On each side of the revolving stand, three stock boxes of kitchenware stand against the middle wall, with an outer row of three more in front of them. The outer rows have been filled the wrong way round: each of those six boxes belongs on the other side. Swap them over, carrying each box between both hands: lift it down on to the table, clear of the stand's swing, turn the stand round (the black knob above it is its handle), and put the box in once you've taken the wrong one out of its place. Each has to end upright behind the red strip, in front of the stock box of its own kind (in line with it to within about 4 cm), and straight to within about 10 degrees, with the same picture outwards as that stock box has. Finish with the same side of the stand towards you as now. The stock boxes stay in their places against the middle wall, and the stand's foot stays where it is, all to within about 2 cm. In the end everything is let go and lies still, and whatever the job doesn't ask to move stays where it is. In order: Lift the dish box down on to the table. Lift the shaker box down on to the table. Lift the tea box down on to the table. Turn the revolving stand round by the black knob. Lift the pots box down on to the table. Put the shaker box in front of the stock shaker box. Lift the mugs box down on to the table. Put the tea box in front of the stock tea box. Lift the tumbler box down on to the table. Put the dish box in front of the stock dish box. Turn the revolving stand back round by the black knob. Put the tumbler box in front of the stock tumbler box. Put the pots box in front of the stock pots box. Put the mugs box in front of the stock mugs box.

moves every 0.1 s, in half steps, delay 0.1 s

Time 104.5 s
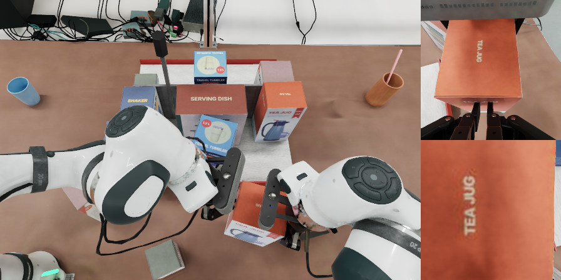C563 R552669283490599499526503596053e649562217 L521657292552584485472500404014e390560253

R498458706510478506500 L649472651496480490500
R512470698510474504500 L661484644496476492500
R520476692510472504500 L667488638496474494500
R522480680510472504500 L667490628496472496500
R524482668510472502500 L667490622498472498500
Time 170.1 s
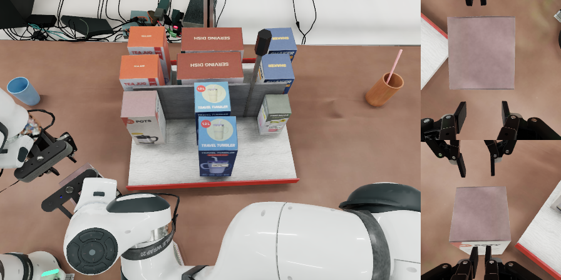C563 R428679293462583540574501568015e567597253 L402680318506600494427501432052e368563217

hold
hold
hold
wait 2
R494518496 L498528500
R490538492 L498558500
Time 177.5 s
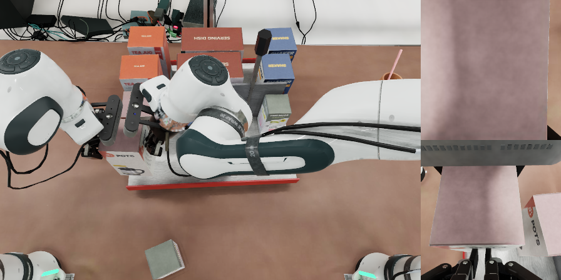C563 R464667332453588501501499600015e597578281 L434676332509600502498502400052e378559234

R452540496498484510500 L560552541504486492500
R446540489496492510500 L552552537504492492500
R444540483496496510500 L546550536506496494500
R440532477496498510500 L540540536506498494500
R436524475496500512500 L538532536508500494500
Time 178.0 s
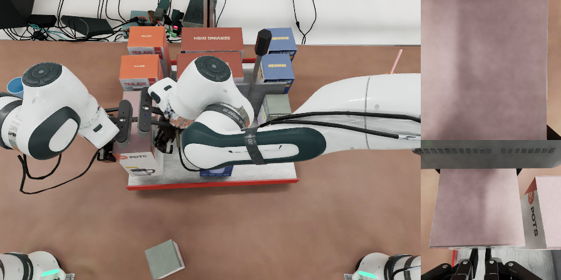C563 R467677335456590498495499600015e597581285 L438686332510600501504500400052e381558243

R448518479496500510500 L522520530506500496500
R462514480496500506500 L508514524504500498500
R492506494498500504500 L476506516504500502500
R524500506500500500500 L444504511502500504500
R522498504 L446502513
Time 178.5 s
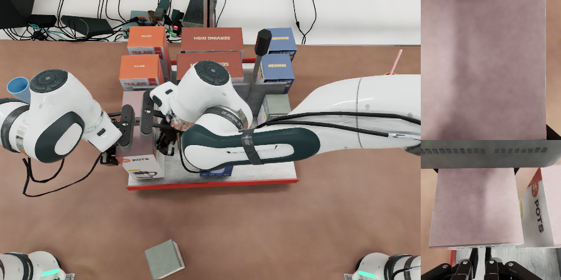C563 R468680337456590498496500600015e596582286 L437691330509600498505498400052e382558246

R518500494 L452494518
R510504476 L460488524506502502500
R506506464 L464486526508502500500
R504510460 L464486526508502500500
R506508466 L464486526508502500500
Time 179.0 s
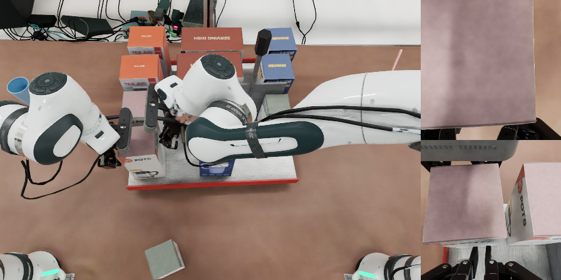C563 R469679338455589498495500600015e598582287 L435691330509600498505497400052e381558245

R508506480 L468488524506502500500
R508502494 L478492516
R506500504 L490498508
R502500506
L502504502
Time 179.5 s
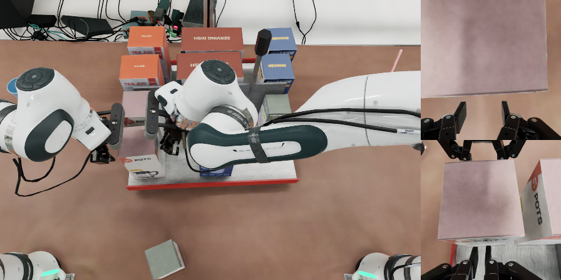C563 R471680335456590497494500600015e599581287 L431689333509600500504500400052e381558243

L504504502
R496500500 L504504502
L504504502
L504504502
L504504500
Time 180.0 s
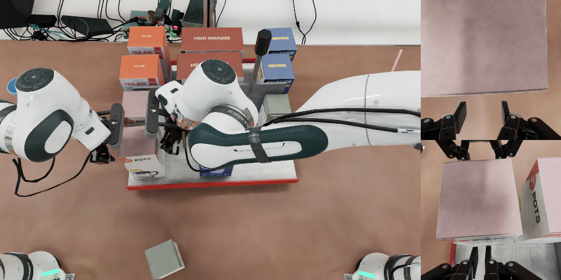C563 R471680336456590498495500600015e599581287 L431689333509600501504500400052e381558243

L502504500
L502504500
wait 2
R496482500 L502486502
R496464500 L502468502
R498434500 L502434502
R500410500 L502402500
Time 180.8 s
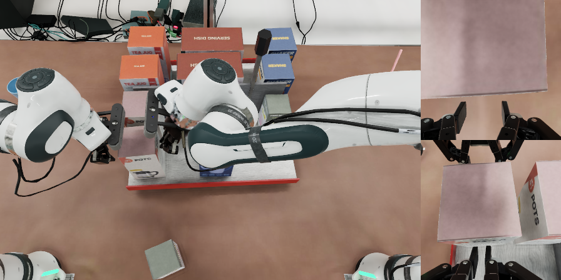C563 R470677336455589498495500600015e599580285 L431688333509600501503500400052e380558241

R508396490 L502372490
R512390480 L502352480502496500500
R521408448496494500500 L513354440502492500500
R527430420494490500500 L525362406502486500500
R537470382494484500500 L541400362500480498500
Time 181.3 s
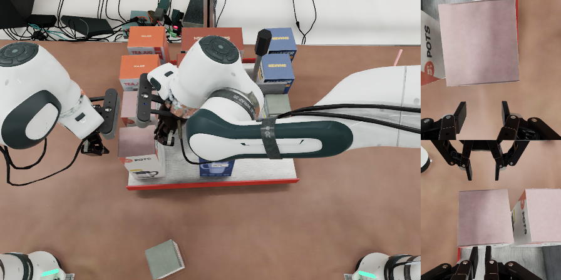C563 R469659332454589499494498600015e603574279 L433668329507600501504500400052e377560228

R549506356494478500500 L554430331500476496500
R558542337496474500500 L562486309500472494500
R564564335500474502500 L558530299502470496500
R566586337502476502500 L554568297502470496495
R568598341502476502500 L548588302502470496495
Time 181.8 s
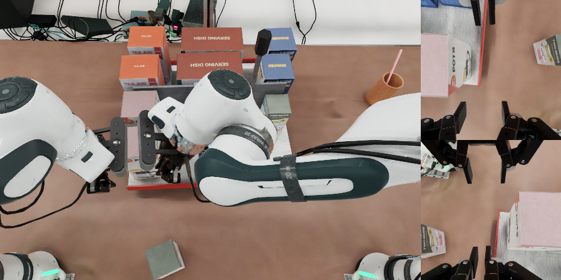C563 R474665302455589490480501598015e607567270 L446665297506600501516500401052e368568207

R566604345502476502500 L550596309502470494493
R563604349502476504500 L552598317504470492500
R555594363502478504500 L552588331502470492500
R549584374502480504500 L550580345502472492500
R535562402500484504500 L543558380500478494500
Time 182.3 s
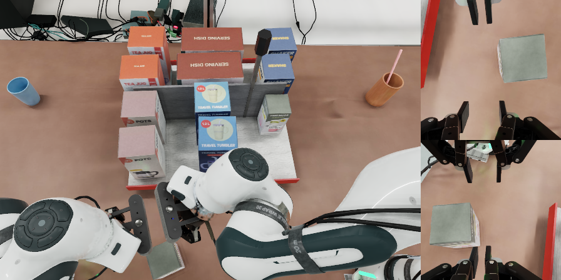C563 R484685272456588483466501594015e608565264 L455685262505600504531502405045e358576197

R523546426500488504500 L535542408498482494500
R510526460498492504500 L525522444494486494500
R500514482 L522510464492488494500
R494506496 L520502476490490494500
R490502500 L518500478490492494500
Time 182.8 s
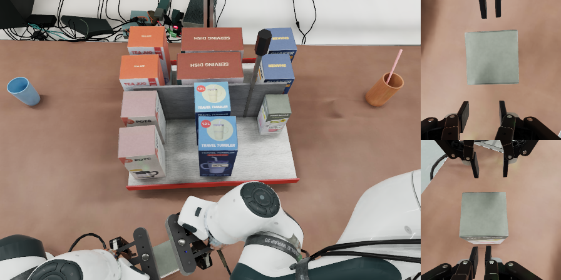C563 R488690263457588482461500592015e608565262 L458690253506600508536506407045e356578195

R490502500 L518500478490494494500
R490502500 L518500478490494494500
R490502498 L514500482492494496500
R490502498 L510498486494496498500
R490502496 L508498490
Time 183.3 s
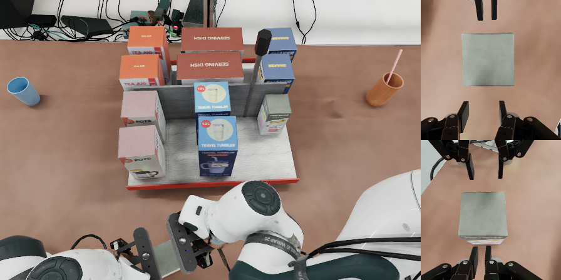C563 R488691263456588481461500592015e607565263 L459690251508600505538501408045e356578196

R492500496 L506498494
R492498496
R496498498
hold
hold
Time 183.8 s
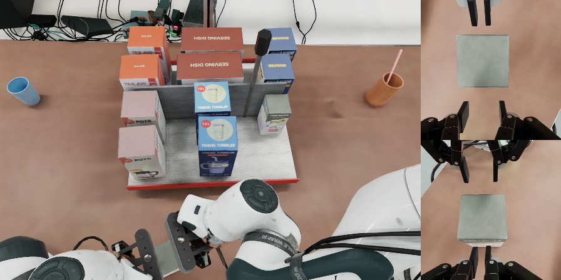C563 R487691263455587480461501592015e607566265 L460690250508600504539500408045e357577197

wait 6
R502512500496500512500 L498526504
R500524502490500524500 L498552504
R502546504486500534500 L498588504
R504564506482500536500 L494618504
R494562502482500528500 L498614504
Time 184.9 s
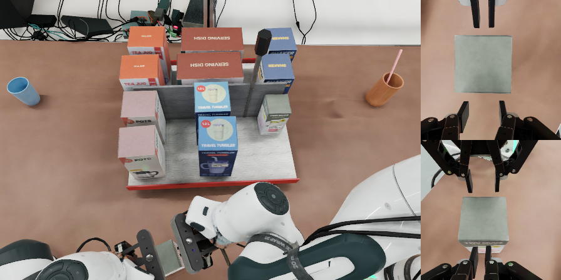C563 R487694263444581479461496592015e607571275 L461698251509599506541502409045e363574199

R480552492482500522500 L504598502494506504500
R470528484486498514500 L514560500492506502500
R464506480492498510500 L524530498492506500500e568476541
R466488482496498508500 L532506498494506496500e536492520
R470480486500496506500 L532494502500508494500
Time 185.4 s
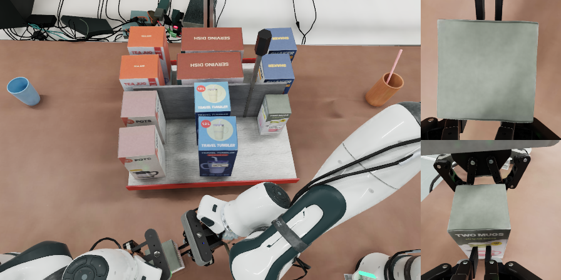C563 R485702262438573473462502592015e605584295 L462710253507600504542500409045e378568207

R476482486500496506500 L526492504504508494500
R480484486 L524490504504508494500
R480484486 L522490506504508494500
R480484486 L522490506504508494500
R480484488 L520490506504508494500
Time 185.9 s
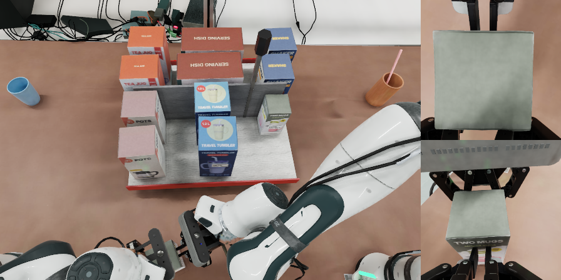C563 R484701262438573473462502592015e604585295 L463710253508600504541500409045e380567208

R480484488 L520490506504506494500
R482484488 L520490508504506494500
R482486490 L520490508504506494500
R484488490 L520490508504506494500
R484488490 L520490508504508494500
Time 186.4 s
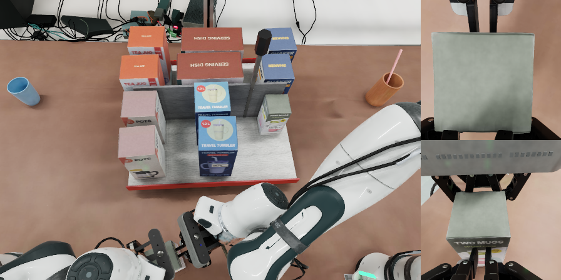C563 R483701261437573473460500592015e605584295 L463710252508600503542500409045e379568208

R484488490 L520490508504508494500
R484488490 L520490508504508494500
R484488490 L520490508504506494500
R484488490 L520490508504506494500
R484488490 L520490508504506494500
R484488490 L520490508504508494500
R484488490 L520490508504508494500
R480480488 L528480514506506492500
R476472484 L536472518510506490500
R484458486 L538458522512506490500
R492446488500502500500 L540442526514506488500
R498426490 L546420524512506488500
R504410494 L552402521512508488500
R514390498504502500500 L562382527512508490500
R522380500 L572370531512510492500
